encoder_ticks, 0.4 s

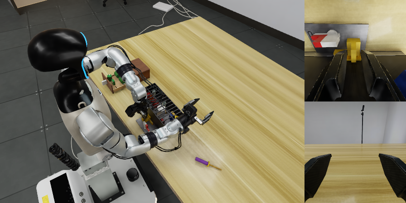R joints -23 -3 -5 31 5 -19 7, 437 -143 150, 98 9 17, 10 -100 -2, 78. L joints -76 31 -94 -10 19 1 -69, 228 12 48, 10 0 -100, -4 100 0, 21. Camera -16 -480 790, 33 56 -76, 86 -51 0
1784,2013,1987,2405,2100,1827,2122,78,1183,2403,982,1937,2264,2062,1266,21

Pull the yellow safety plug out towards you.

1784,2013,1987,2405,2100,1827,2122,78,1187,2384,969,1976,2299,2061,1290,20
